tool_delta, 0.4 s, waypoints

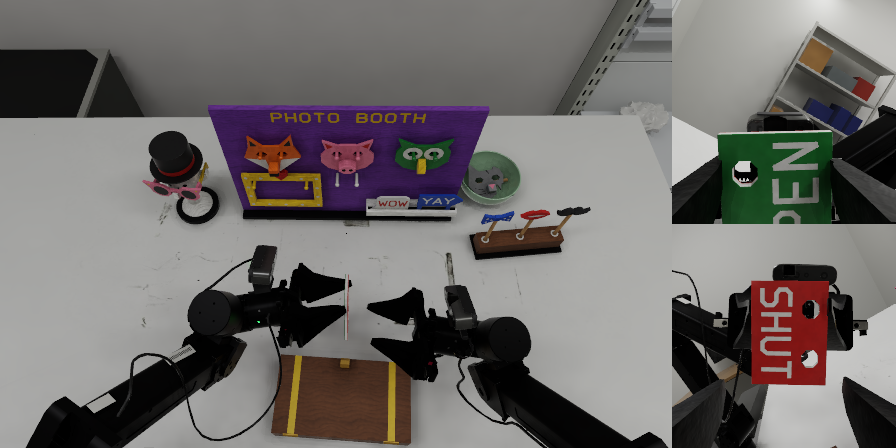R 51 701 219, -97 -19 12, 1 50 87, 72. L -1 661 248, 98 -20 8, -4 -51 -86, 57. Camera 908, -1 87 49, 100 1 0

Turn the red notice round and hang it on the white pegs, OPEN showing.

R513508462471508497501 L502463503521509537459
